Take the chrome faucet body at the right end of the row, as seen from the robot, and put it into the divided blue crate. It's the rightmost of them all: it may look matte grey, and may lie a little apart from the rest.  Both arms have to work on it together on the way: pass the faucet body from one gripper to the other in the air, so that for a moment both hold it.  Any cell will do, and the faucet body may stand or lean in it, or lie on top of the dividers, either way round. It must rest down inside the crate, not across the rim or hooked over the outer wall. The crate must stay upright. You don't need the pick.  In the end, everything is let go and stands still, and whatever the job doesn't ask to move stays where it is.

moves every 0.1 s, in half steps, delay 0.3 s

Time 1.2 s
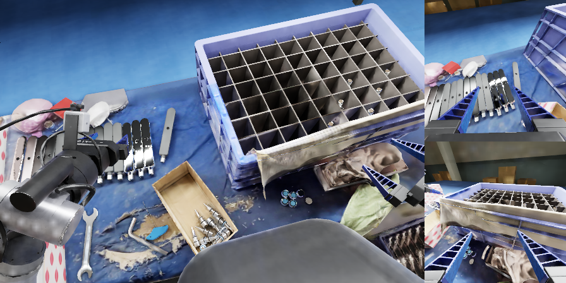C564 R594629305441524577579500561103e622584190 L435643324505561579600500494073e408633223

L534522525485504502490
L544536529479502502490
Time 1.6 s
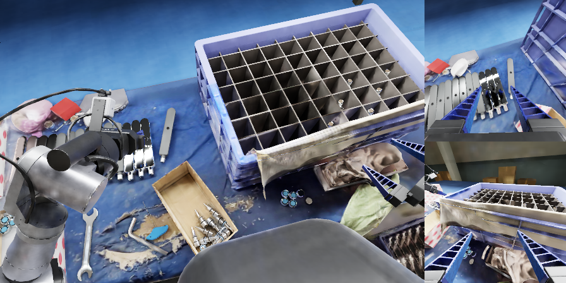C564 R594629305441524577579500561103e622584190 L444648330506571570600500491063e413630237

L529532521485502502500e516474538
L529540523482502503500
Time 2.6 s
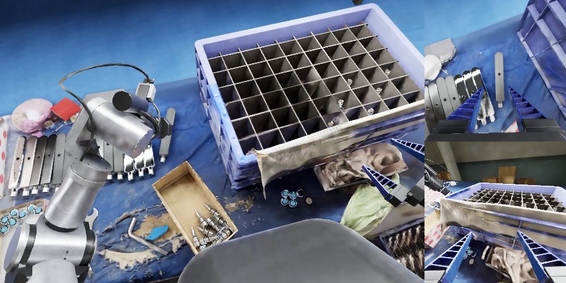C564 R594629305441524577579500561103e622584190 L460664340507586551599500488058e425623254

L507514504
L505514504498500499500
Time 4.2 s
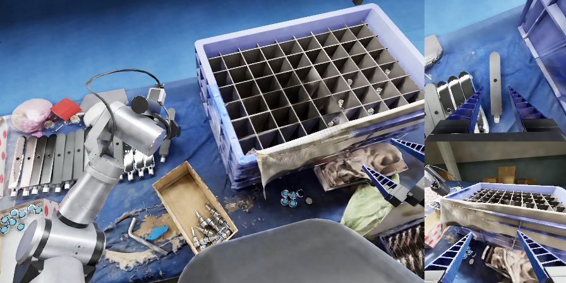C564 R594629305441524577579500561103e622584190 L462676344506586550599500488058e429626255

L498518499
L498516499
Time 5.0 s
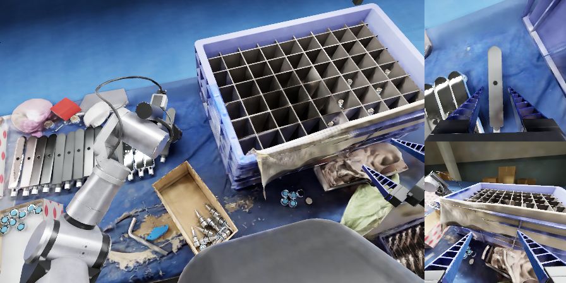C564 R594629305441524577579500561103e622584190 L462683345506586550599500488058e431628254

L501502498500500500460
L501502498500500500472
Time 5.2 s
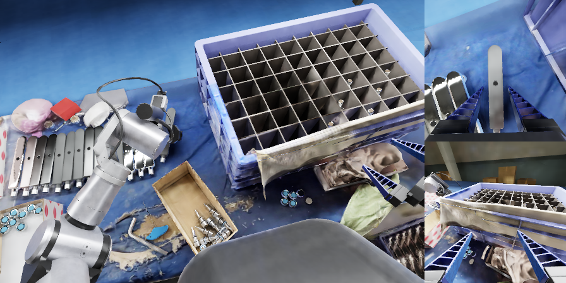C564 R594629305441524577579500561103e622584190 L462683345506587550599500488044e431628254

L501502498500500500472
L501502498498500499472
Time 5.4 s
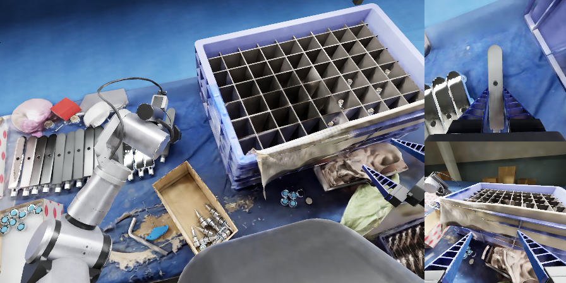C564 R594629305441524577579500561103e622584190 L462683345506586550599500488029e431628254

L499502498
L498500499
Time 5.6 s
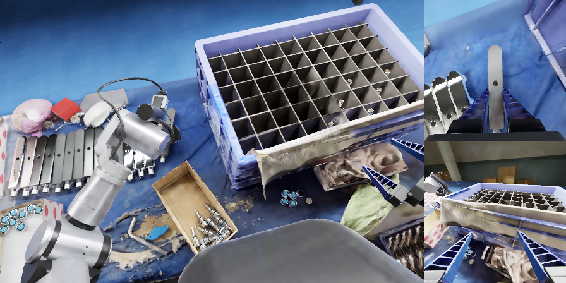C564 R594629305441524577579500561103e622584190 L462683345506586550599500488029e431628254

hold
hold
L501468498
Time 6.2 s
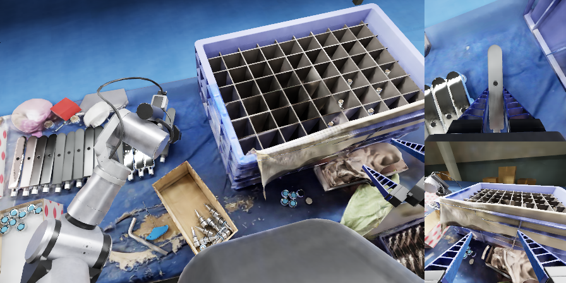C564 R594629305441524577579500561103e622584190 L462683344506588548599500488029e431627255

L505430506506490464490
L507440506507490462490
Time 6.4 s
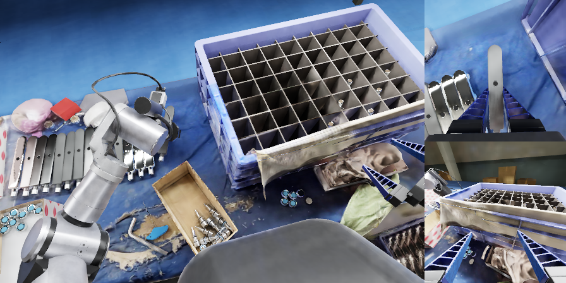C564 R594629305441524577579500561103e622584190 L463674344510586550599495489029e429625255

L509444505507490462490
L507442506507490462490
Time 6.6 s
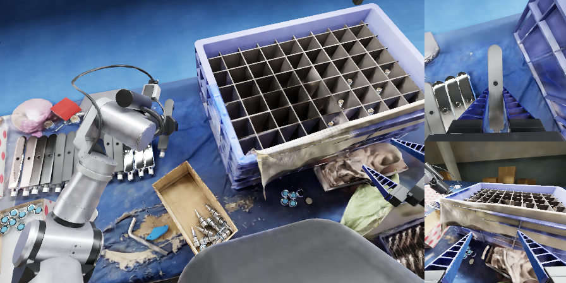C564 R594629305441524577579500561103e622584190 L464667345519584551598483492029e427625254

L509442505509490463490
L507444504507490462490
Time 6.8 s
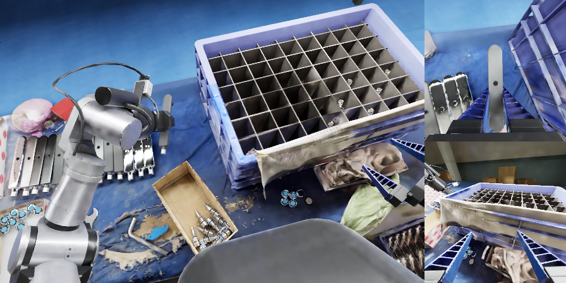C564 R594629305441524577579500561103e622584190 L465662345528580554595470495029e425626252

L509444505507492462490
L508444507507490460490
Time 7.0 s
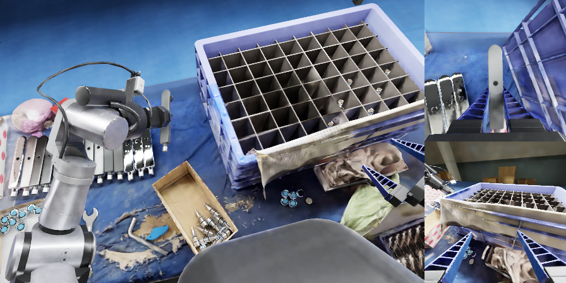C564 R594629305441524577579500561103e622584190 L466656345537574557590457497029e424627250

L511444505507490460490
L512444503507490462490
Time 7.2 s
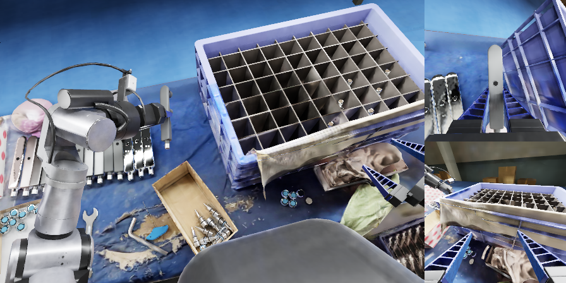C564 R594629305441524577579500561103e622584190 L467651345545567559584446499029e423629248

L510442503507490462490
L510442503507490462490
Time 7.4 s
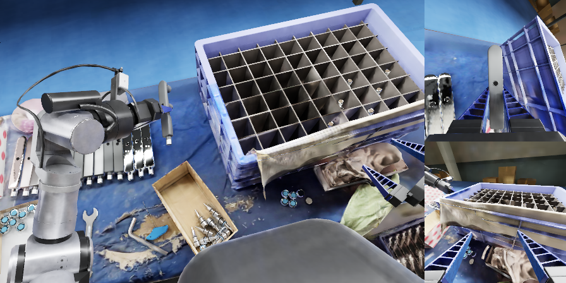C564 R594629305441524577579500561103e622584190 L468646346552559562575434501029e423630247

L509444505507490462490
L509442505507490462490
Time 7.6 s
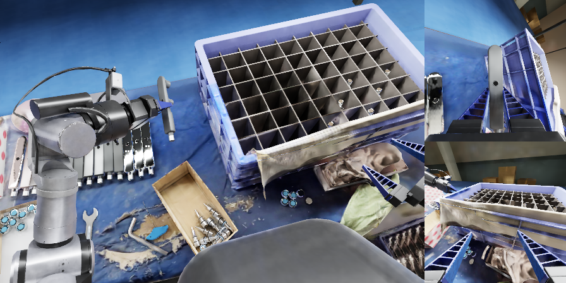C564 R594629305441524577579500561103e622584190 L470640346557551565566425502029e423633245

L508442502507490460490
L508442502507492460490
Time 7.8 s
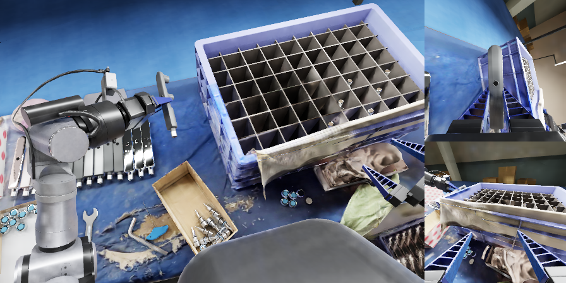C564 R594629305441524577579500561103e622584190 L471635346561542568555416502029e425635244

L506444502507492462490
L503442503507490462490
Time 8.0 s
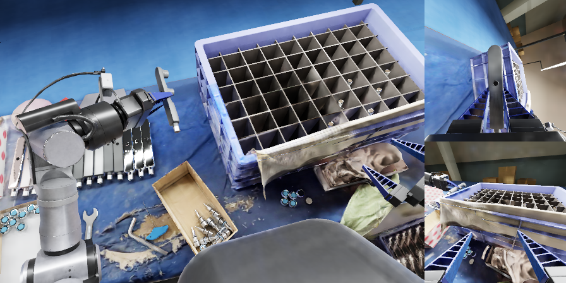C564 R594629305441524577579500561103e622584190 L472629347563531571542409502029e426638242

L504442501507490462490
L504442501507490462490
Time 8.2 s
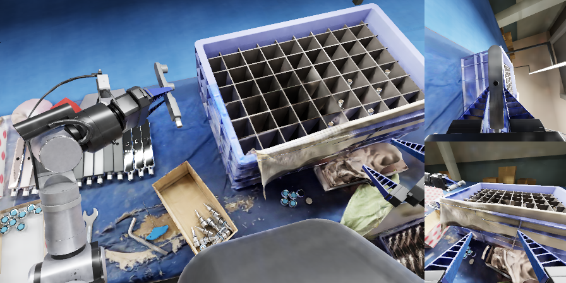C564 R594629305441524577579500561103e622584190 L473624347565521573530405501029e429641241

L502442501507490462490
L500442500507490462490
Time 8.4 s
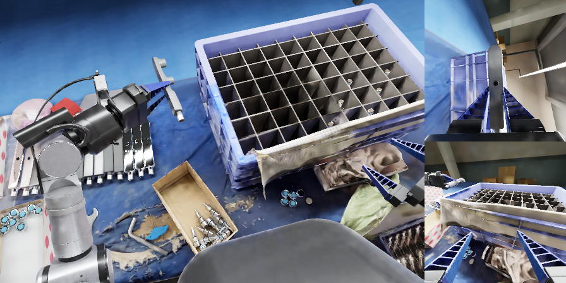C564 R594629305441524577579500561103e622584190 L474619347564511576516401500029e432643240

L498440499507490460490e511516482
L499440498507492460490e504514480
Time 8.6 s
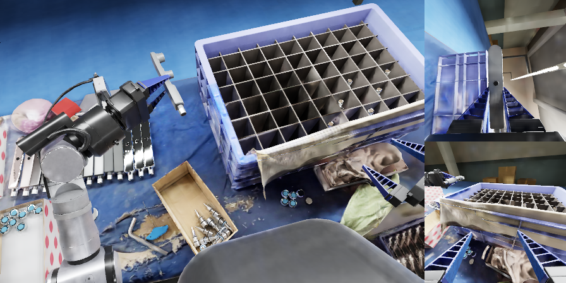C564 R594629305441524577579500561103e622584190 L474613347563501578503400499029e436646239

L501470496504496480490
L503490497
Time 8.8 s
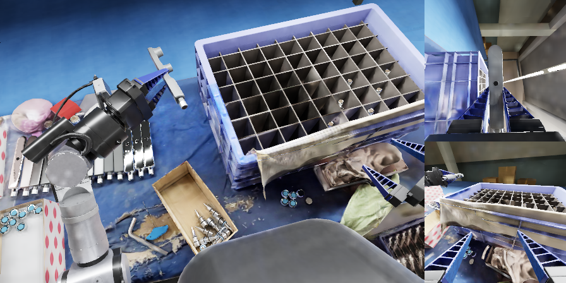C564 R594629305441524577579500561103e622584190 L474607348559490580488401496029e438647237

L500496500
L500494500
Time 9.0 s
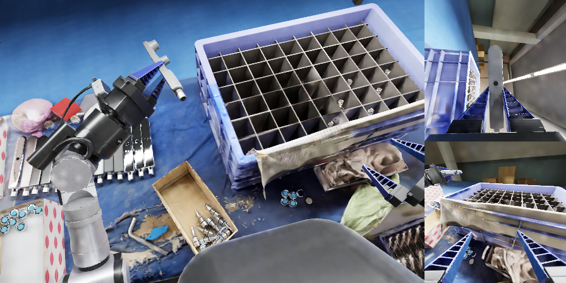C564 R594629305441524577579500561103e622584190 L474604347556484581480402495029e438648236

L500494500
L500494500
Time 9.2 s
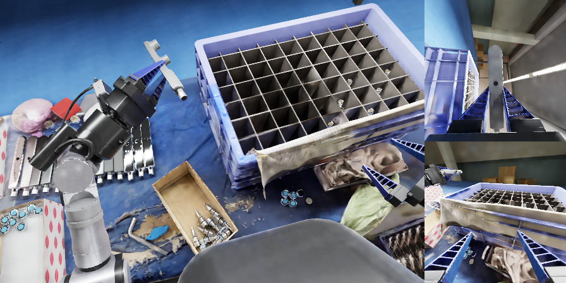C564 R594629305441524577579500561103e622584190 L474604347556484581480402495029e438648236

L500494500
L500494500
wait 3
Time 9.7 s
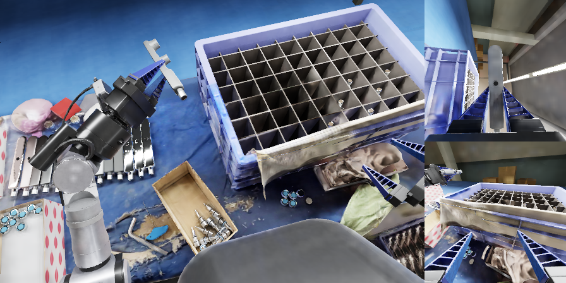C564 R594629305441524577579500561103e622584190 L474603347556484581480402494029e438648236

hold
R504486501e499494498
R510448503e493476494
R510410503502502501500e486458490
R504392501e481448488
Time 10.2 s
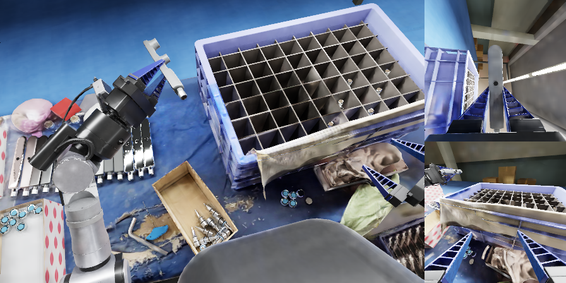C564 R594628305440524577579500561103e622583190 L474603347556484581480402494029e438648236

R491402495499498498500e482450491
R489436495e487466496
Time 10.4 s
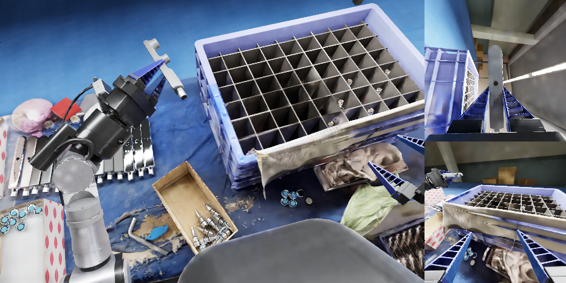C564 R596619305441523577580500560103e620580189 L474603347556484581480402494029e438648236

R494474498e494484498
R498496499
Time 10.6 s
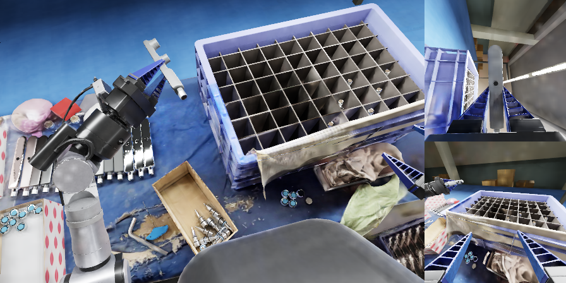C564 R595608305441524577579501561103e619575188 L474603347556484581480402494029e438648236

hold
hold
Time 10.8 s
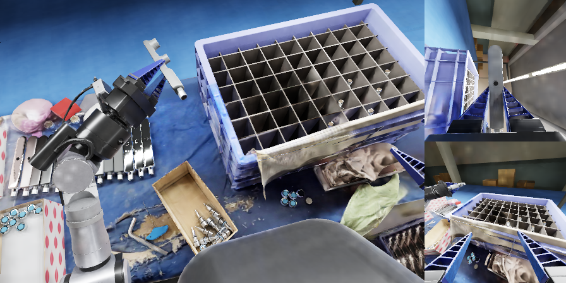C564 R595605305441524577579500561103e618573188 L474603347556484581480402494029e438648236

hold
R497498503e503500503
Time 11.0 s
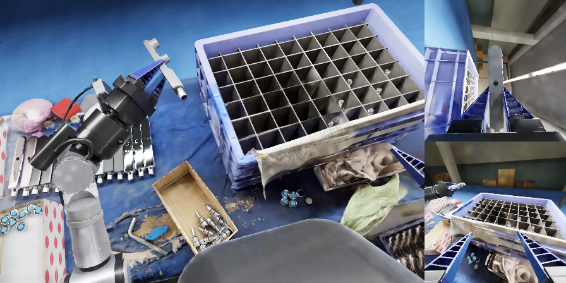C564 R594605305441524577579500561103e618573188 L474603347556484581480402494029e438648236

R490496512498498506500e511498514
R483494524495496511500e521496529
R474492538491496516500e529496544
R465486550490494520500e535494558
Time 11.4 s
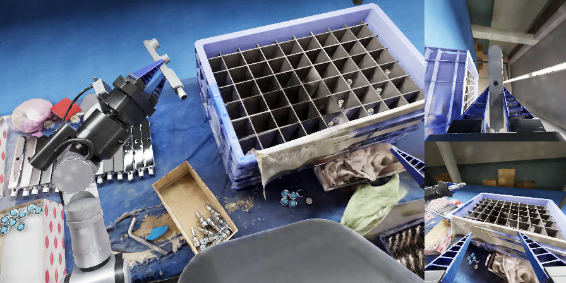C564 R593605305440524576578501562103e619572189 L474603347556484581480402494029e438648236

R454484559487492523500e538494571
R443484567484492527500e537492586
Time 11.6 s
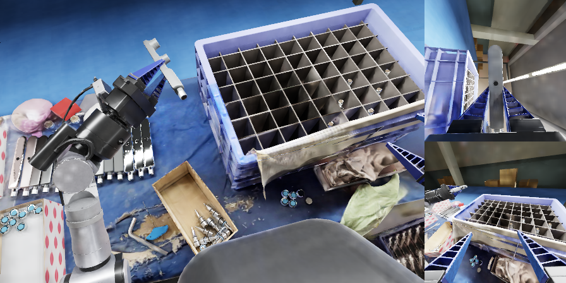C564 R591604309437523574577508563103e622572194 L474603347556484581480402494029e438648236

R429484571481490528500e534492597
R415486571477488529500e529492608
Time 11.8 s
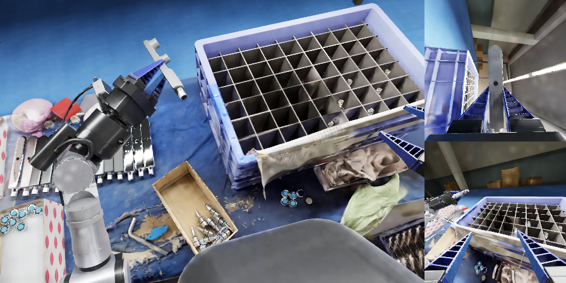C564 R586603315433521571574518565103e625571201 L474603347556484581480402494029e438648236

R402484571475488530500e520492618
R388486569470488531500e508494623
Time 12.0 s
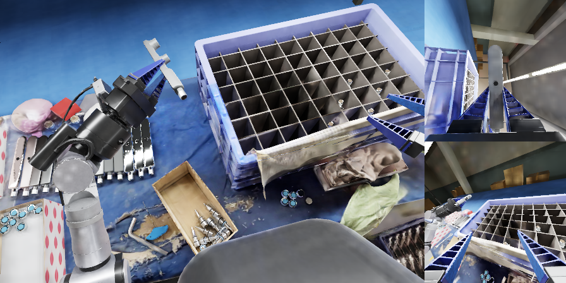C564 R578601322428518567569531565103e629570211 L474603347556484581480402494029e438648236

R377488564466486530500e496494628
R365490556465486527500e483494630
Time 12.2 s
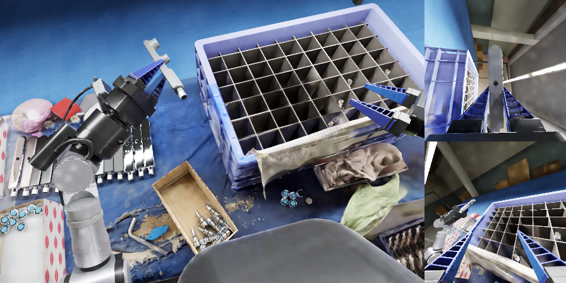C564 R568600330423516562562545564103e631569223 L474603347556484581480402494029e438648236

R357494548464486525500e469496626
R351498534462486522500e458498623
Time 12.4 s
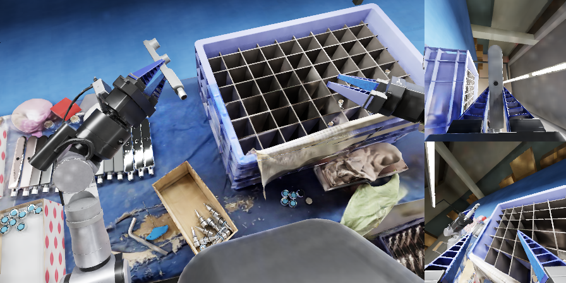C564 R555599336419515556552560560103e631569236 L474603347556484581480402494029e438648236

R350502523461486520500e448498614
R349506510461486518500e438498605
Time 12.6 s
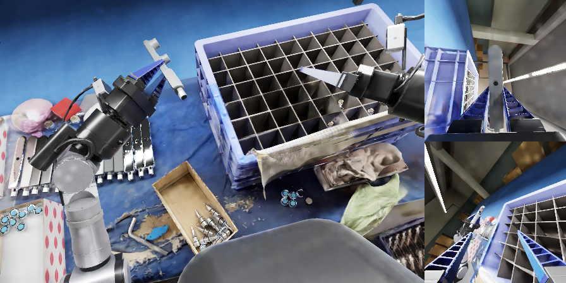C564 R539598341414514550543573554103e628568250 L474603347556484581480402494029e438648236

R354508501463488514500e431498594
R364512489462490510500e430500582
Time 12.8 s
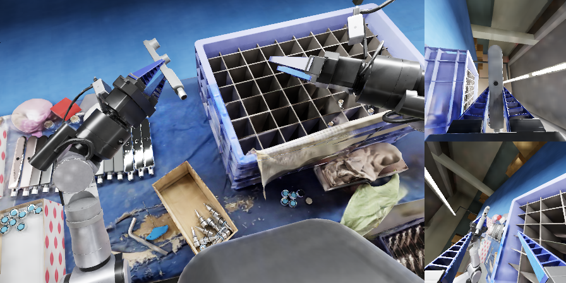C564 R523599343411514543534583544103e623568262 L474603347556484581480402494029e438648236

R374512482466490509500e430500567
R386510477471490506500e433502558
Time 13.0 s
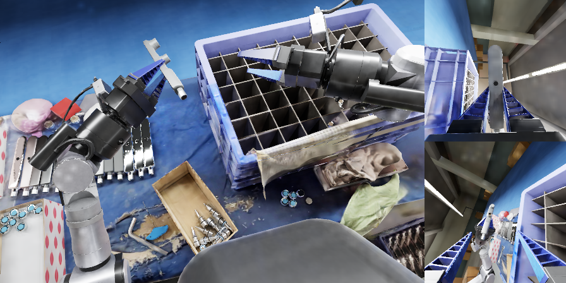C564 R508600343408515537528590533103e616568272 L474603347556484581480402494029e438648236

R405514476474492503500e441502545
R423508480480494503500e451502532
